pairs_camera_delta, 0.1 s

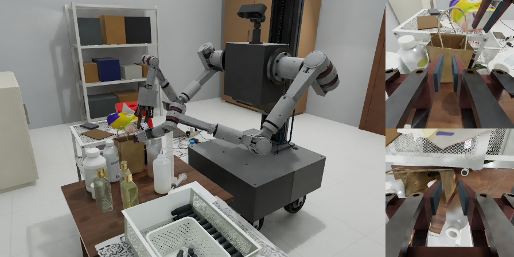R -251 -11 1363, -22 95 22, 79 5 61, 26. L -246 51 1228, -53 19 83, 80 -21 56, 13. Camera 672, 0 -94 -34

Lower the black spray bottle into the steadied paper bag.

R: position x=+25 y=+7 z=+26 rotation rx=+1.0 ry=+0.5 rz=+1.5 grip=+4 | L: position x=+0 y=+0 z=+0 grip=-1
